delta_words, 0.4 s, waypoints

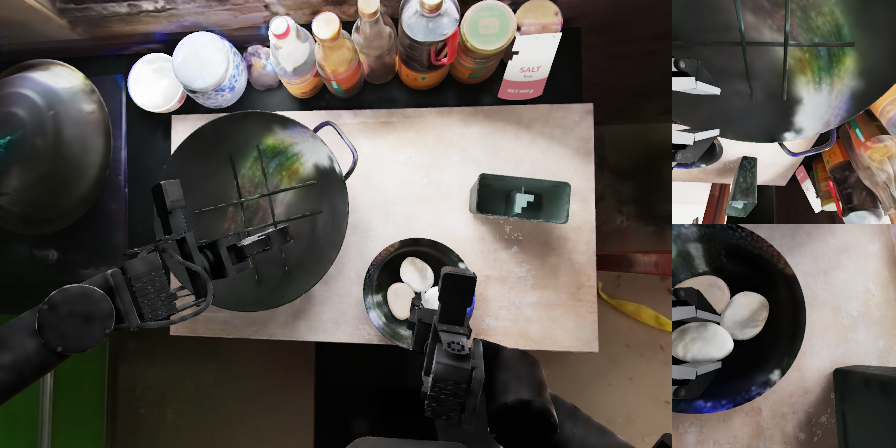R 57 806 -98, 0 94 35, 99 6 -15, 39. L -198 709 16, 63 71 32, 72 -69 11, 35. Camera 871, -14 99 5, 99 14 0

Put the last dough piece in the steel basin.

R down 16 near 2 tipaway 0 close 2 L left 1 up 1 near 1 open 1
